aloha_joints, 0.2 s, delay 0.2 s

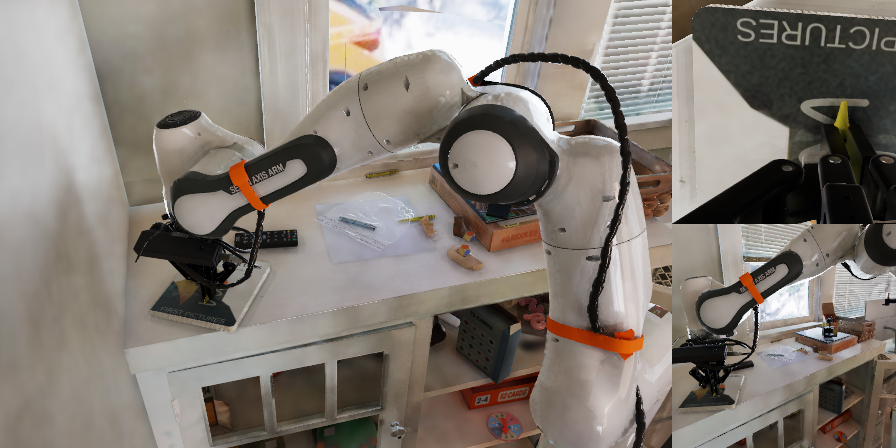R joints 4 23 25 -100 -13 121 82, 590 280 27, 1 0 -100, 76 64 1, 7. Camera -165 555 714, 66 -49 -57, -60 -80 0
[0.064, 0.397, 0.438, -1.739, -0.219, 2.115, 1.439, 0.08]

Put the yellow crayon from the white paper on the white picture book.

[0.058, 0.391, 0.439, -1.742, -0.207, 2.110, 1.428, 0.23]
